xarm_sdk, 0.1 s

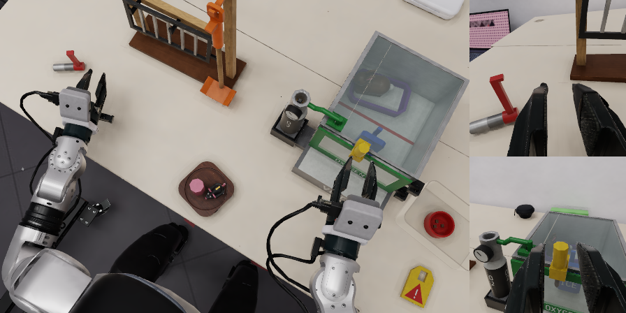R 356 -121 227, 97 26 -1, 26 -97 4, 27. L 300 371 72, 93 35 -9, 34 -93 -14, 21. Camera 145 -36 849, 20 12 -97, 52 -85 0
right.set_servo_cartesian([356.1, -121.4, 226.9, 105.5, -87.3, 89.3])
right.set_gripper_position(278)
left.set_servo_cartesian([300.4, 370.8, 72.4, -123.9, -80.5, -35.6])
left.set_gripper_position(219)

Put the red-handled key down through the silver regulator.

right.set_servo_cartesian([356.1, -121.3, 227.1, 102.6, -87.3, 92.2])
right.set_gripper_position(289)
left.set_servo_cartesian([291.9, 397.0, 58.1, -155.0, -81.8, 0.4])
left.set_gripper_position(229)
